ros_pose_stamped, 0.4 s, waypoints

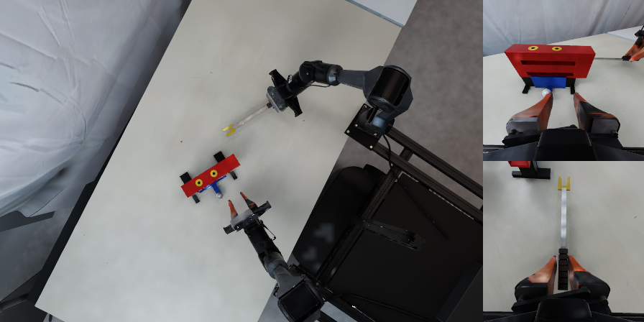R 318 -212 56, 28 42 -87, 84 -54 2, 16. L 287 133 83, 74 -47 -47, -53 -85 0, 36. Camera 297 66 1469, 2 -4 -100, -90 -44 0
right_pose: {position: {x: 0.3178, y: -0.2121, z: 0.0558}, orientation: {x: -0.845, y: -0.467, z: -0.231, w: 0.118}}
right_gripper: {position: 0.0158}
left_pose: {position: {x: 0.2867, y: 0.1326, z: 0.0833}, orientation: {x: 0.825, y: -0.237, z: 0.492, w: 0.144}}
left_gripper: {position: 0.0358}

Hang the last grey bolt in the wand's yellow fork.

right_pose: {position: {x: 0.3585, y: -0.2395, z: 0.0365}, orientation: {x: -0.843, y: -0.471, z: -0.228, w: 0.126}}
right_gripper: {position: 0.0000}
left_pose: {position: {x: 0.2867, y: 0.1325, z: 0.0833}, orientation: {x: 0.825, y: -0.237, z: 0.492, w: 0.144}}
left_gripper: {position: 0.0360}
